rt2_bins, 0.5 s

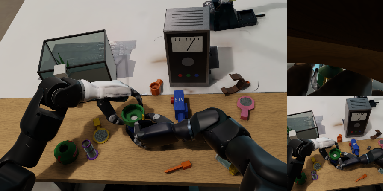R 452 21 25, 56 76 -34, -83 53 -19, 49, tips -18 68 182, -20 138 190, -26 87 129, -44 91 126, -64 96 121. L 454 31 68, -27 -41 -87, 82 -57 1, 60, tips 9 84 159, 9 169 163, 19 114 109, 37 109 105, 54 114 103. Camera 12 -189 710, 60 23 -76, 19 -97 -14

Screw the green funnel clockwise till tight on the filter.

0 128 128 128 128 128 128 255 128 128 128 128 128 128 128 128 128 128 128 128 128 128 128 130 128 128 127 128 62 204 128 128 128 128 128 128 128 128 128 128 128 128 128 128 128
